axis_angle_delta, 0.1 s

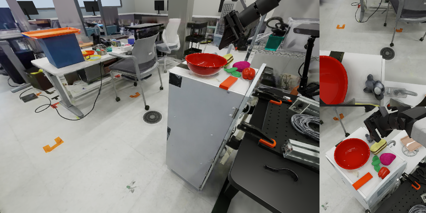R 558 -97 77, 74 12 -66, 14 -99 -1, 63. Camera 361 544 226, 52 -58 -63, -75 -67 -1

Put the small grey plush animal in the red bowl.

position: 0.0 0.1 -0.3; rotation: 0.19 0.97 -0.16 0.5; gripper: 6.5
